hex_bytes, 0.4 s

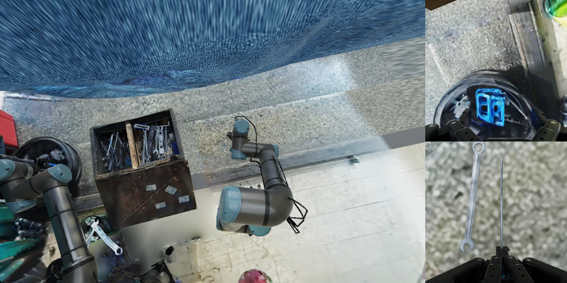R 133 1332 325, 0 100 -1, 86 -1 -50, 4. L -801 1079 101, -20 98 2, -12 0 -99, 87. Camera 1347, -1 97 24, 100 1 0

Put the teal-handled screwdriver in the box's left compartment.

7A278B3CB8007FB7EEFF4800800800800800800000
